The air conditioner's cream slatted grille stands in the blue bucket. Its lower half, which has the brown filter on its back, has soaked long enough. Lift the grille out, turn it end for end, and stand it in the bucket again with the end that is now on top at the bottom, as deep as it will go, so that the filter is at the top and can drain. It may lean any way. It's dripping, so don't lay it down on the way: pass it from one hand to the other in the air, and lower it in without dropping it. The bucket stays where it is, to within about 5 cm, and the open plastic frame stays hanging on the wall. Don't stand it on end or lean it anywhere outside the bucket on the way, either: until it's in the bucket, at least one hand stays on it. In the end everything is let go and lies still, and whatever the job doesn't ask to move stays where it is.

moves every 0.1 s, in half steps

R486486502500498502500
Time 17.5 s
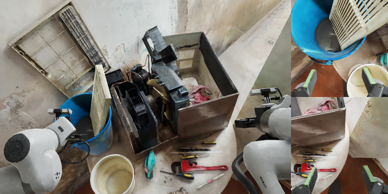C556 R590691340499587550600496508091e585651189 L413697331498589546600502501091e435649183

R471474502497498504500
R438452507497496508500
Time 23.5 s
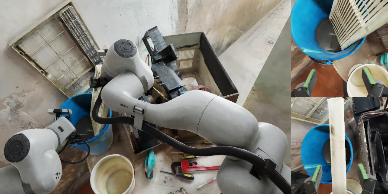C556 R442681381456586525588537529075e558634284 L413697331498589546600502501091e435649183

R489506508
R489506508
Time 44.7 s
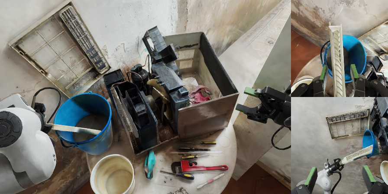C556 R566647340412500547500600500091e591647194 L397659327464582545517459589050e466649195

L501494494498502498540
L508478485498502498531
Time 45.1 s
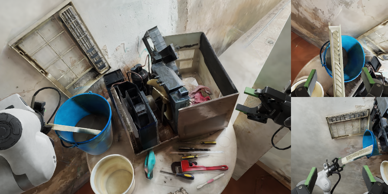C556 R566647340412500547500600500091e591647194 L398656326463581546518457589090e466650194

L536418459495500495500
L540410463495500495500
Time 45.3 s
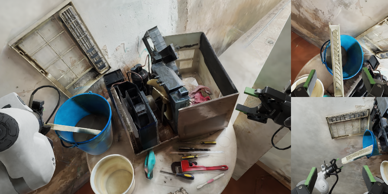C556 R566647340412500547500600500091e591647194 L401650324463580547518457588091e467651194

L541410472495500495500
L533430481495500493500
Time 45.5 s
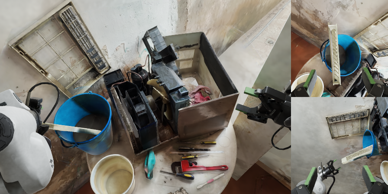C556 R566647340412500547500600500091e591647194 L404643321463580547519456588091e467651193

L528448490493500493500
L517472496491500493500
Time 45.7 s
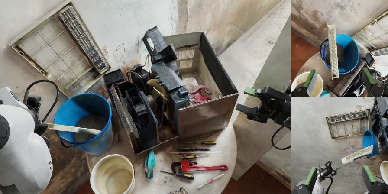C556 R566647340412500547500600500091e591647194 L405639320463579548519456588091e467651193

L510488503491500493500
L505498505491498493500
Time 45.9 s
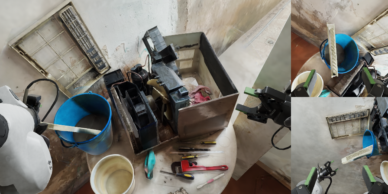C556 R566647340412500547500600500091e591647194 L406638320463579548519456588091e467651194

L503500505491498493500
L504500503491498493500
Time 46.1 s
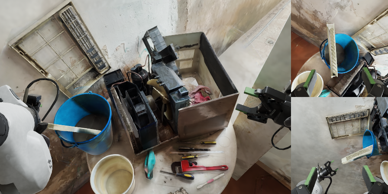C556 R566647340412500547500600500091e591647194 L406638320463580547519457588091e467650194

L504500503493498493500
L501498504495498495500
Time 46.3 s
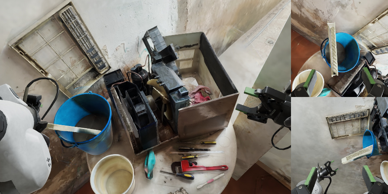C556 R566647340412500547500600500091e591647194 L406638320464581546518458589091e466649195

L499498504
hold
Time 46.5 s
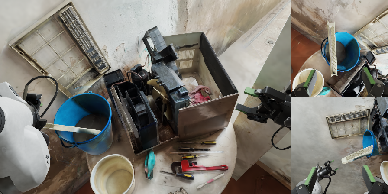C556 R566647340412500547500600500091e591647194 L406638321465582545517458589091e466648196

hold
hold
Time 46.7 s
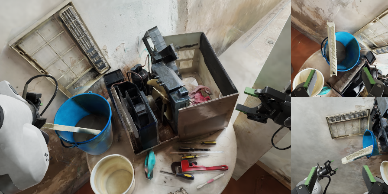C556 R566647340412500547500600500091e591647194 L406638321465582545517459589091e465648196

L501500496
L501500496
L499500496
L499500496
L499500496
L499500496
L501502496
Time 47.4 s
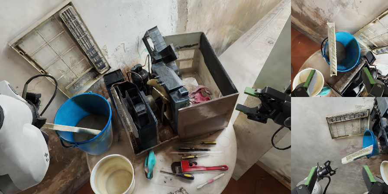C556 R566647340412500547500600500091e591647194 L406638321465582545517459589091e465648196

hold
L500504498
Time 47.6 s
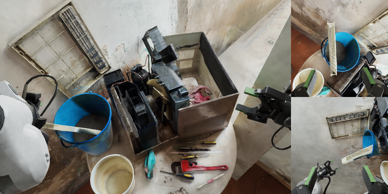C556 R566647340412500547500600500091e591647194 L406637321465582545517459589091e466648196

L498504500
L498506500
L498506500
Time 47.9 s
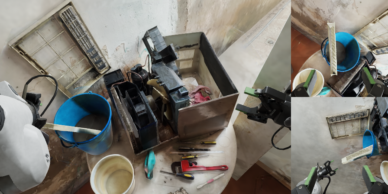C556 R566647340412500547500600500091e591647194 L406638320465582545517459589091e466648196

L500504500
hold
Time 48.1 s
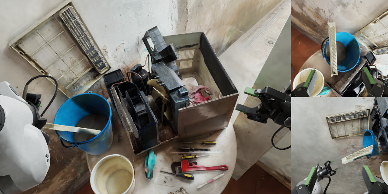C556 R566647340412500547500600500091e591647194 L406638320465582544517459590091e466648196

hold
hold
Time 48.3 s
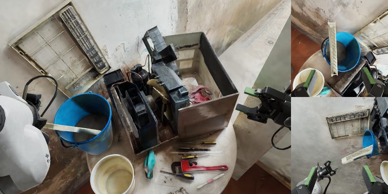C556 R566647340412500547500600500091e591647194 L406638320465582544517459590091e466648196

hold
hold
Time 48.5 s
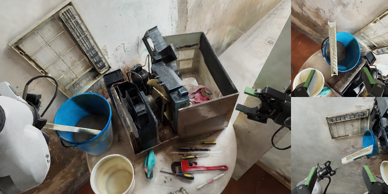C556 R566647340412500547500600500091e591647194 L406638320465582545517459590091e466648196

hold
hold
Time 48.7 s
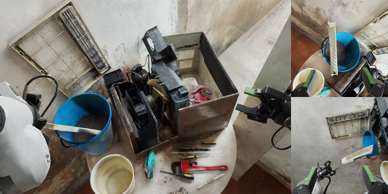C556 R566647340412500547500600500091e591647194 L406638320465582545517459590091e466648196

hold
hold
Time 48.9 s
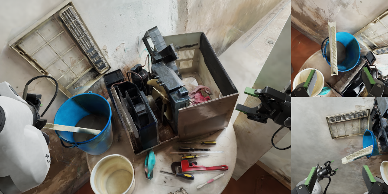C556 R566647340412500547500600500091e591647194 L406638320465582545517459590091e466648196

hold
hold
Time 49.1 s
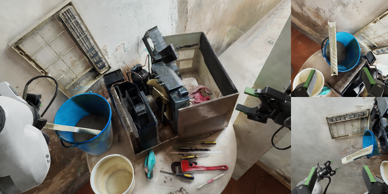C556 R566647340412500547500600500091e591647194 L406638320465582545517459590091e466648196

hold
hold
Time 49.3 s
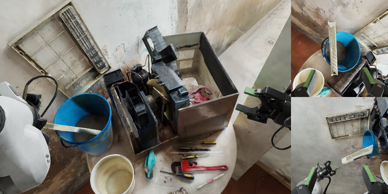C556 R566647340412500547500600500091e591647194 L406638320465582545517459590091e466648196

done
